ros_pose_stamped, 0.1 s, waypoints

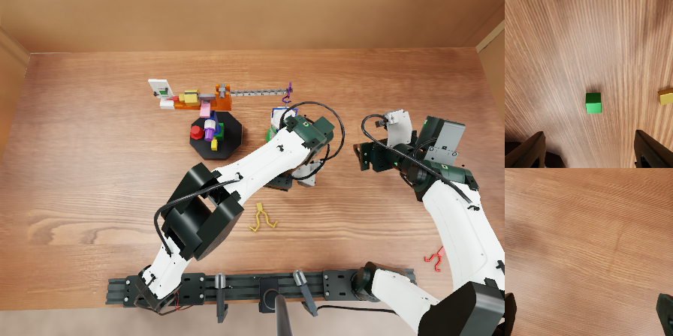R 340 -285 138, 64 17 -75, 24 -97 -1, 92. L 284 -23 71, 5 24 -97, -99 16 -2, 59. Camera 61 25 785, 32 0 -95, -2 -100 -1
right_pose: {position: {x: 0.3403, y: -0.2853, z: 0.1376}, orientation: {x: -0.929, y: -0.112, z: -0.351, w: 0.048}}
right_gripper: {position: 0.0923}
left_pose: {position: {x: 0.2835, y: -0.0233, z: 0.0708}, orientation: {x: -0.645, y: 0.754, z: 0.075, w: 0.099}}
left_gripper: {position: 0.0588}

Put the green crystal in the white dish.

right_pose: {position: {x: 0.3407, y: -0.2856, z: 0.1381}, orientation: {x: -0.927, y: -0.112, z: -0.354, w: 0.047}}
right_gripper: {position: 0.0934}
left_pose: {position: {x: 0.2838, y: -0.0100, z: 0.0447}, orientation: {x: -0.666, y: 0.734, z: 0.093, w: 0.094}}
left_gripper: {position: 0.0593}
